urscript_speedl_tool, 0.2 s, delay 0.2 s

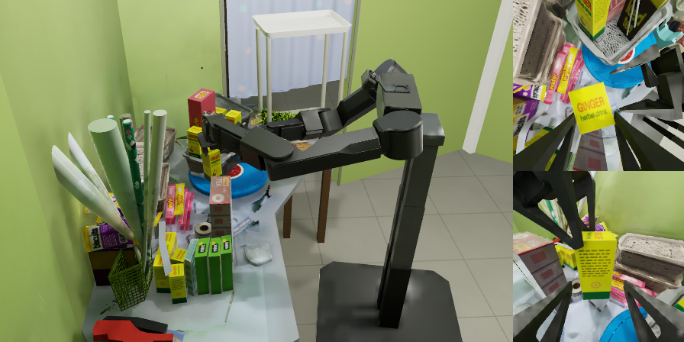R -123 1041 1622, -80 16 -58, -59 0 81, 72. L -159 988 1570, -12 91 40, 93 -4 37, 51. Camera 1254, 0 56 83, 100 0 0

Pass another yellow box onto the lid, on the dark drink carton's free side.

speedl(in_tool([0.002, 0.001, -0.001, 0.00, 0.00, 0.00]), a=5) # right
rq_move(69) # right
speedl(in_tool([0.002, -0.003, -0.003, 0.00, 0.00, 0.00]), a=5) # left
rq_move(143) # left
